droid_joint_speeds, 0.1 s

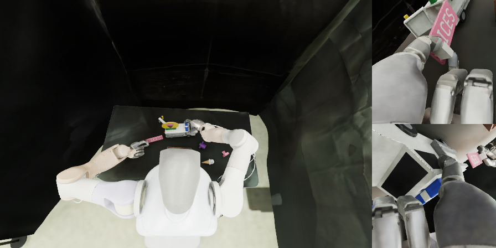R joints 102 -24 -59 81 -39 -30 12, 499 -46 79, -5 58 -81, -100 -10 -1, 73, tips -57 -57 202, -56 -147 200, -22 -78 98, -3 -80 91, 16 -86 80. L joints 63 -78 -10 100 36 -2 -23, 375 246 85, 48 -87 -5, -23 -7 -97, 21, tips -42 81 194, -41 113 195, -25 78 97, -3 80 94, 15 86 83. Camera -11 -22 1219, 44 -1 -90, 1 -100 2

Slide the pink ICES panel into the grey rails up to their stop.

[0.00, 0.00, 0.00, 0.00, 0.00, 0.00, 0.00, 0.43, 0.000, 0.000, 0.000, 0.000, 0.000, 0.000, 0.000, 0.000, 0.000, 0.000, 0.000, 0.000, 0.000, 0.000, 0.000, 0.16, 0.22, 0.01, -0.28, -0.66, 0.13, -0.06, 0.98, 0.000, 0.000, 0.000, 0.000, 0.000, 0.000, 0.000, 0.000, 0.000, 0.000, 0.000, 0.000, 0.000, 0.000, 0.000]
